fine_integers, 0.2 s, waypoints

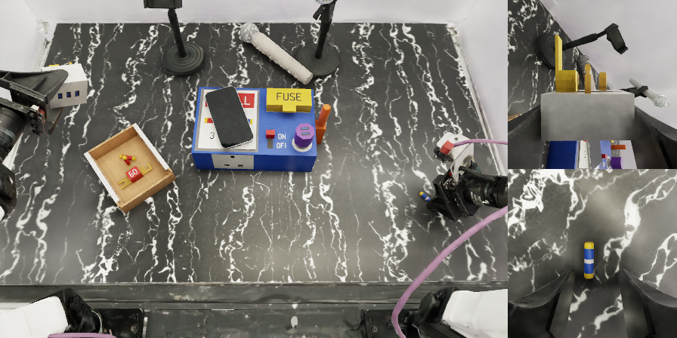R 256 -389 27, 44 41 -80, 69 -73 1, 45. L 389 349 219, 98 -19 -10, 1 -42 91, 72. Camera -2 1 717, 42 0 -91, 0 -100 0
25601,-38946,2663,-25821,-10330,-8717,4505,38923,34874,21886,16518,8604,13174,7208

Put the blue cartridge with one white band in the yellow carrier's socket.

25133,-38430,1453,-25923,-10152,-8353,4510,38926,34875,21903,16514,8597,13183,3097
